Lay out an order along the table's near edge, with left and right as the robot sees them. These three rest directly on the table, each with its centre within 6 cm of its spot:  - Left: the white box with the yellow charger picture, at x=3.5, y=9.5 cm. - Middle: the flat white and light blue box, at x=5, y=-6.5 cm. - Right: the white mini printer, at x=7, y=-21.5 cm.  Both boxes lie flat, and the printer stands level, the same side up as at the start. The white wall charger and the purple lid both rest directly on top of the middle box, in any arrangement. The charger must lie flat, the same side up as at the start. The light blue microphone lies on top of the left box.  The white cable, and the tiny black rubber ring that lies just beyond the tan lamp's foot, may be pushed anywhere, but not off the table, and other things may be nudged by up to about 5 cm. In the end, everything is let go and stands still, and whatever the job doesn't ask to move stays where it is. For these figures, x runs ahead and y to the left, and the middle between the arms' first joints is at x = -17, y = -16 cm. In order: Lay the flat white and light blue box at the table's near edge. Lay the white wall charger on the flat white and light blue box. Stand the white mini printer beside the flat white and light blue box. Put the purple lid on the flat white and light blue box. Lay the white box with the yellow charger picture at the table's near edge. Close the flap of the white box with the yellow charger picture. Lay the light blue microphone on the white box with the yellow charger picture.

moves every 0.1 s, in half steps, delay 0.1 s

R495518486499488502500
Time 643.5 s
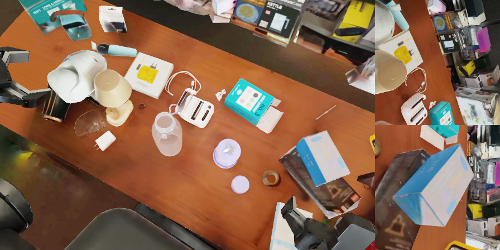C569 R577665262531561573591501460107e530653153 L423628328566558548558501419107e384644241

R490536473499478502500
R484560431492468504500
R472570403488458506500
R478570387479482502500e506398383
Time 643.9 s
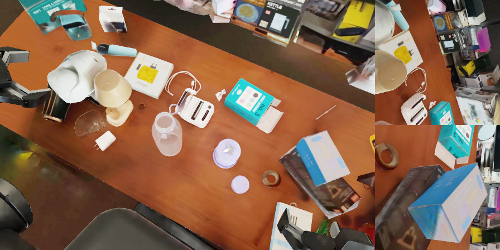C569 R572672253511561578599504483107e531643138 L423628328566558548558501419107e384644241

R478564387473508500500e469418420
R470528419480516500500
R478502442484520501500
R487494473493512500500
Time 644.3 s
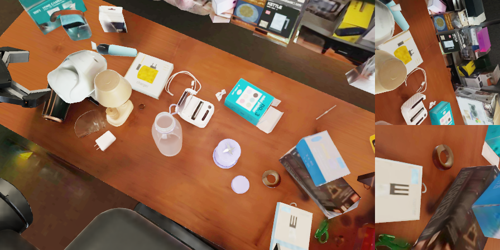C569 R569680236517572567597501475107e528631125 L423628328566558548558501419107e384644241

R496494495
hold
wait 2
R503522510
R507546518503502500500
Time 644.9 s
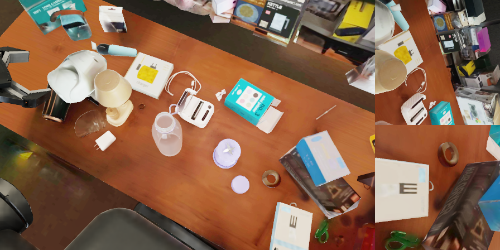C569 R569680234520573566596500472107e525631125 L423628328566558548558501419107e384644241

R510560530
R510564537
R512548538
R509534531
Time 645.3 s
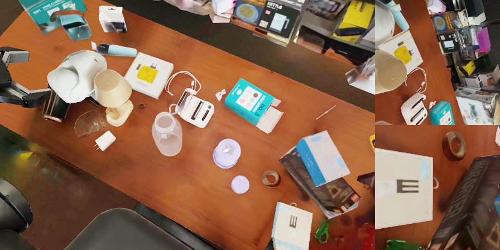C569 R571692240520572566596500471107e529636129 L423628328566558548558501419107e384644241

R506520519e522512511
R503510512e518504503
R501504506500500500460
R500502503500500500460
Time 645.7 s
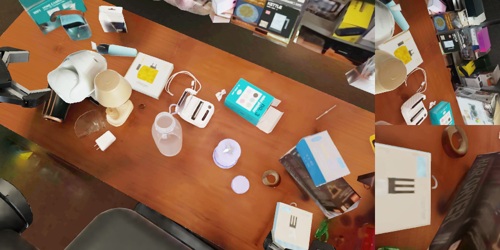C569 R572695243520572566596500471103e531638131 L423628328566558548558501419107e384644241

R500502500500500500460
R498504499499500502460
R498504499499500502460
R498506499499500502460
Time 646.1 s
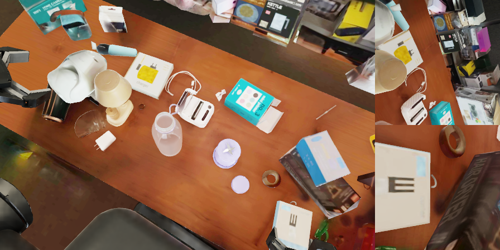C569 R572694243521572567596500471090e531638131 L423628328566558548558501419107e384644241

R489484495
R481462491
R479448495
R482448497
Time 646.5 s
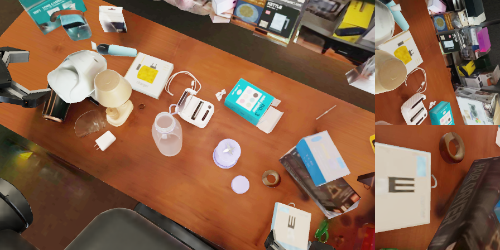C569 R569689242520573566596500471090e530637130 L423628328566558548558501419107e384644241

R491470499
R499488502e505494494
hold
hold
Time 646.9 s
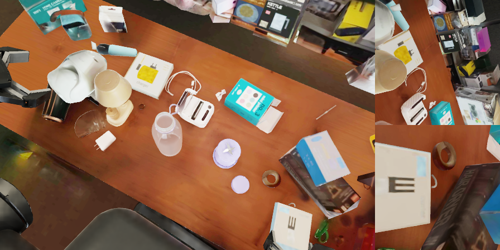C569 R567685242520572566596500471090e530636129 L423628328566558548558501419107e384644241

hold
hold
R480500497501488498490
R456502493501474498490
R412510488499450502490
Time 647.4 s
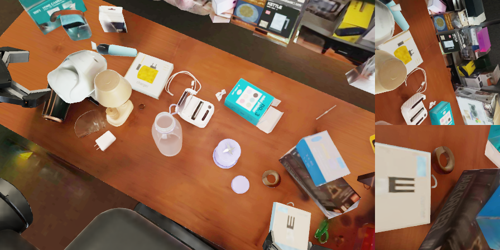C569 R564685242515571569598500479090e535632127 L423628328566558548558501419107e384644241

R385512488497434500490
R370510494496430499490
R366506504497428500490
R369496523500430503490
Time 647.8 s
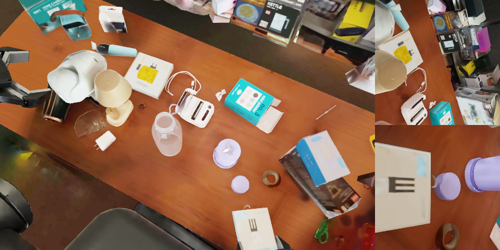C569 R538686241480572566596500528090e553625126 L423628328566558548558501419107e384644241

R376494533500434500490
R383494548504442498490
R386494558506450499490
R391498571503458500490
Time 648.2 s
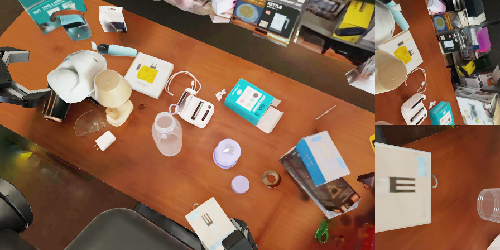C569 R513687248455573551576501565090e568634145 L423628328566558548558501419107e384644241

R397498586503464500490
R408498599506470499490
R417500603506474499490
R436508587503480500490
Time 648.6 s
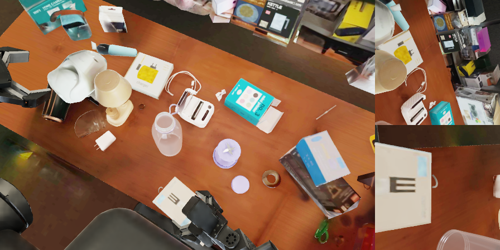C569 R494688265444572540560502580090e567648171 L423628328566558548558501419107e384644241

R454514570503484500490
R477524538503492500490
R493530512
R500522500500500497518
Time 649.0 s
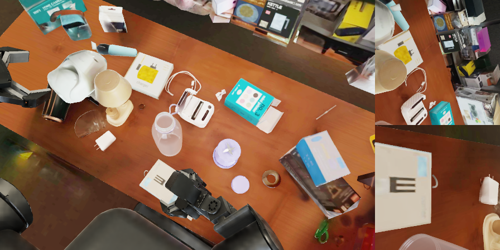C569 R488692274441571538554500584090e564652185 L423628328566558548558501419107e384644241

R500510497498500499518
R499500502500500500515
R500500500500500500505
hold
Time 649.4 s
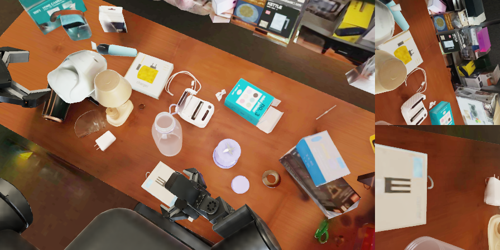C569 R488694274441572537554500584107e564652185 L423628328566558548558501419107e384644241

hold
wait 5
R514482491 L507520490491510506460
R527464483 L514540481483520510460
R551434471 L521574458467530518464
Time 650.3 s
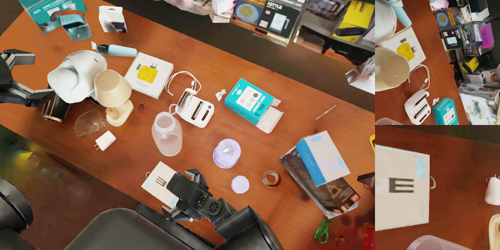C569 R491690272442572537554500584107e567650182 L424631326567562540553498415079e380640240

R568414458 L524600441457538525483e429424492
R584406460501498496500 L512612432461526526495e442432470
R586406464499498494500 L496616428471510526500
R595414485498496489500 L496616430487492518500
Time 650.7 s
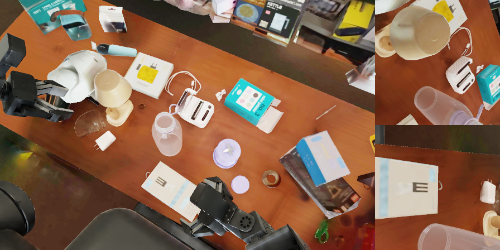C569 R506673263442574535553502585107e577642179 L427652314559579512540484410063e374632234

R600424502496492482500 L498616434498476513500
R592452540494488474500 L510584433506462509500
R575476570495486469500 L518552434514454508500
R543498601494484468500 L522520449515462506500
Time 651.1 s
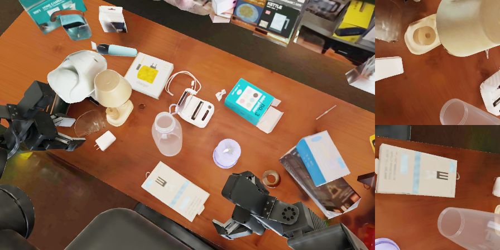C569 R524664268452584525546499589107e587630191 L427669304545583533563496422063e382632213

R512506623495484469500 L520504460509472501500
R484514630498488479500 L510500480504486501500
R470520629499492487500 L505502489
R468530625498496499500
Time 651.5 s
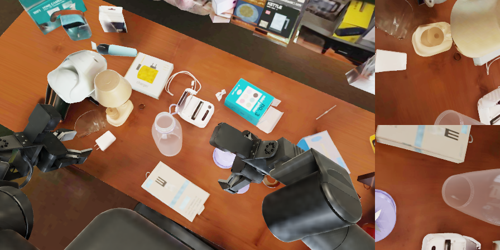C569 R523667293463591520538495592107e585622216 L429670299539582542572500431063e391632200

R474532627498500506500
R491530620499506512500
R499526613501508518500
R506518584503508517500
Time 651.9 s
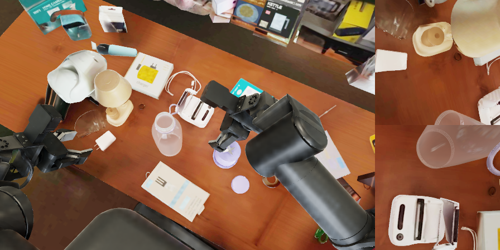C569 R520672316458588520539498592107e576622230 L429670299540582541572500431063e391632200

R503516554501506513500
R499508524500502507500
R498504506
R496502499
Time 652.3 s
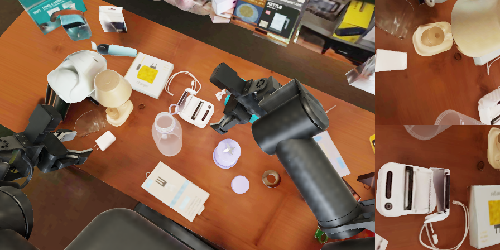C569 R521674326453585523543499590107e571623234 L429670299540582541572500431063e391632200

R494502498
R497500498
R497500498
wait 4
L506522512499502502500
L511546523498506503500
L522566534496506502500
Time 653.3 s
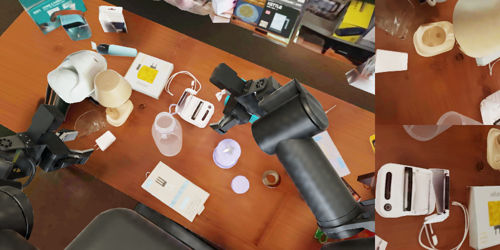C569 R521674325452585522542500591107e571623234 L430673300539583540572500430063e391633202

L530576540496506502500
L534568535
L530556530
L520538520e496510522
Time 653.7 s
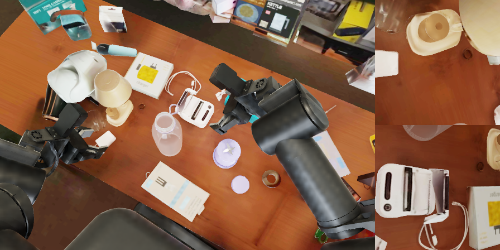C569 R521674325452585522542500591107e571623234 L435689307539584537570500428063e389638211

L514524515e490502517
L506510509502500501460
L504502505503500500460
L503498502501500498460
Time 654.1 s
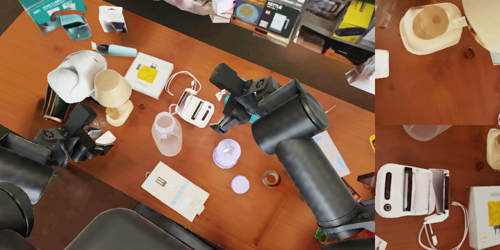C569 R521674325452585522542500591107e571623234 L437692309539584538570500428043e389640214

L499500502500500500467
L499500502500500500468
L499500502500500500468
L499478502
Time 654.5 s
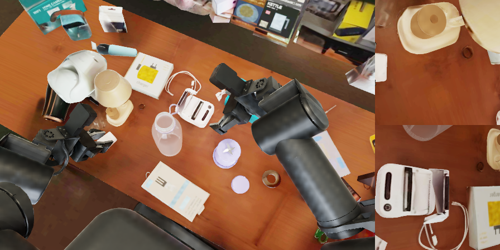C569 R521674325452585522542500591107e571623234 L437692309539584538569500428033e389640214

L499456504
L501446508
L501450508
L502470507
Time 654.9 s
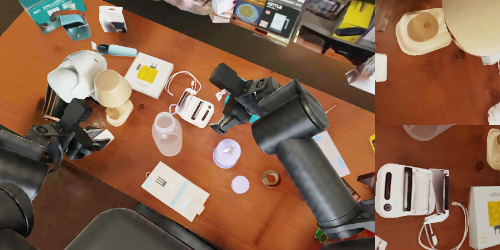C569 R521674325452585522542500591107e571623234 L437683308539584537570499428033e387640216

L502486507
L500496503
L502496501
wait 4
L516504492500516500490
L530508480500530500490
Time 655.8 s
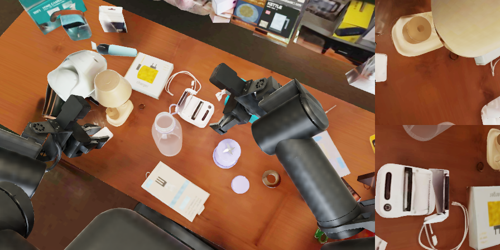C569 R521674325452585522542500591107e571623234 L438681309541583537566500425033e384638219

L552514456499554502490
L571516440499572502490
L578500431498580503490
L582482429498580503490
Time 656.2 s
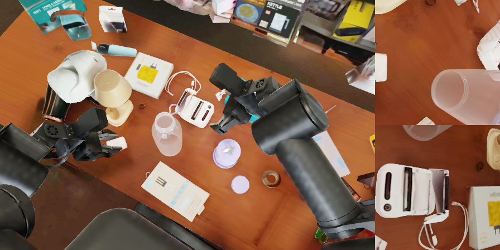C569 R521674325452585522542500591107e571623234 L452682299553583514525500403033e375631229

L595476428499580502490
L606482426500578500490
L608492430503570500490
L603500434503562500490
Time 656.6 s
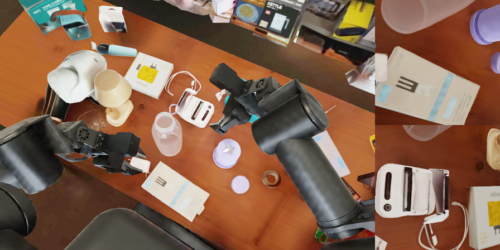C569 R521674325452585522542500591107e571623234 L473679283552584484472499404034e371628254

L584508450503546500490
L568512468503534500490
L539524484503518500490
L518530499501506498490
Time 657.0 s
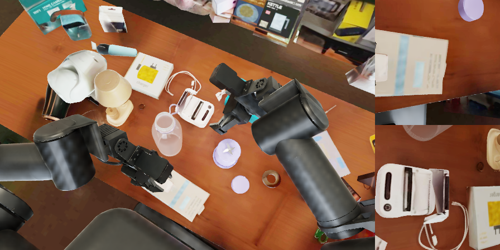C569 R521674325452585522542500591107e571623234 L486682275547584472449500414034e379631272

L503522500500502500520
L500508500500500500519
L501502498500500500517
L501502498500500500505
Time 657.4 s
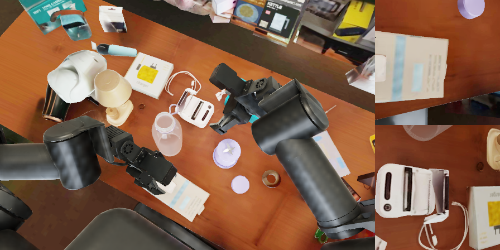C569 R521674325452585522542500591107e571623234 L486685275547584472448500415049e380632273

hold
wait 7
R489518505496506495500 L488478506
R480536510494512488500 L478458513
R465556517494510488500 L463426527502500501460
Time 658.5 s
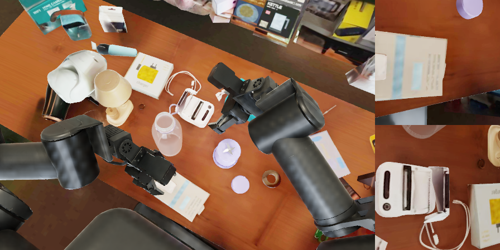C569 R519677327456587523546500589107e567624236 L485681276547584471448500415052e378630273

R457568521494510491500 L450400535500498500460
R461564519496506495500 L454386546502496501466
R467552515 L462384549500496503485
R478542513e470496518 L481378556502494501500
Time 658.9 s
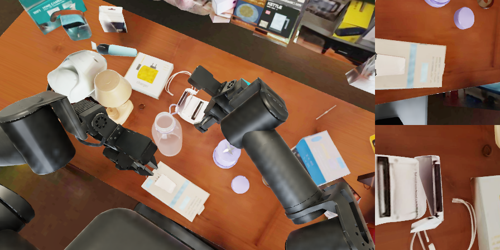C569 R511689331460589523550500587107e557625241 L475659282545584469449496414005e375623277

R480538510e479486519 L494376562504492501500
R493522510 L510376564504492501500
R500510507 L519380566503490500500
R502504504500500497460 L529390566503490500500
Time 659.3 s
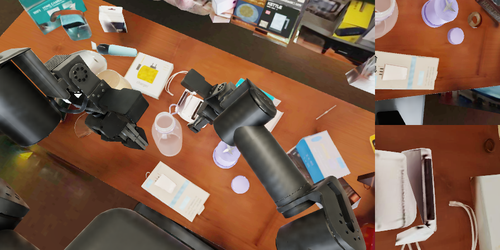C569 R507694332460589522550501587107e554624244 L475636293545584470455492411004e382616290

R508500503500500497460 L533398564502488501500
R508498503501500498460 L538406563500486503500
R506502502501500498460 L544410565500484503500e558414570
R504502501501500498460 L539430558500484503500e536402549
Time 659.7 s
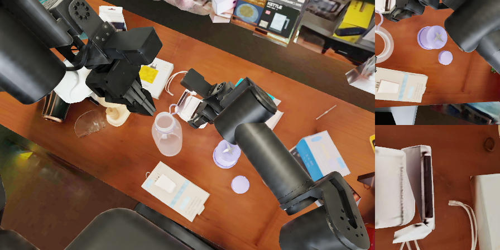C569 R507694332460589522550500587076e554622245 L482620305545584471464488407004e392604305

R503502502500500500460 L532444558502484504500
R507480498498500499460 L519474566501476506500
R512458494 L515502571500468507500
R510444497 L502534566502464511500
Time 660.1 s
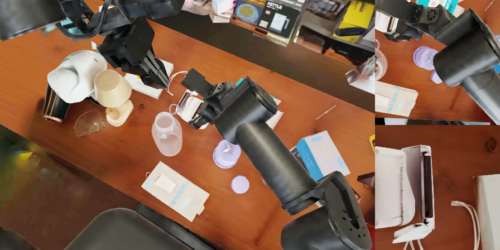C569 R508693331461590521550501587076e555622244 L488615315546586477478486404004e397590311

R508444499 L492554559503464512500
R504466501e522478501 L486564549502466514500
R500486503e512484504 L484566543502468514500
R502496504 L484562538502468514500
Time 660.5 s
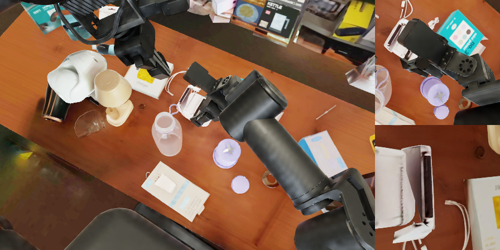C569 R509685331461590522550501587076e560618244 L486629328541591493507489401004e398585311

R500496503 L485560534501468516500
R500496503 L484562535503466517500
R500496503 L483566537503464520500
L469576546503456527500e517484507
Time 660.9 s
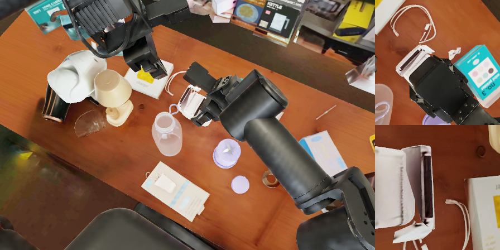C569 R509685331461590522550501587076e560618245 L483641336530595505533494406004e401585313

L461582553502448531500e523484509
L444584563500440540500
L434588566498436543500
L431586561495442544500
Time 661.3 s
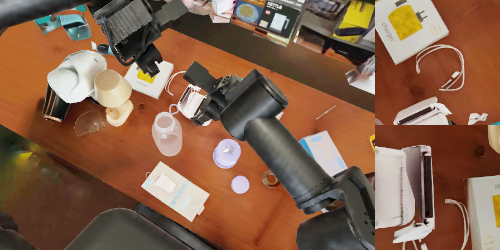C569 R509685331461590522550500587076e560617245 L472659349500599512569509428004e408584315

L434580553492446541500
Re506490502 L453558537492462529500
Re508488503 L465544524493476520500
R504500501 L483522510496488509500
